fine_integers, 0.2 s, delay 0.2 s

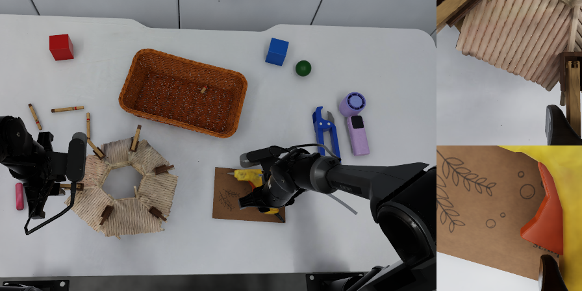R 204 -174 41, -1 0 -100, 26 -97 0, 29. L 217 262 136, -1 -10 -99, -100 -5 1, 22. Camera 3 7 862, 38 -8 -92, -2 -100 7
20385,-17378,4072,-31133,-4081,130,2900,21706,26234,13630,22176,-21110,974,2158

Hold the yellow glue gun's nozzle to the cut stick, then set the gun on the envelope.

20419,-17364,3513,-31138,-4061,213,0,21735,26350,15003,22137,-21190,1003,2238
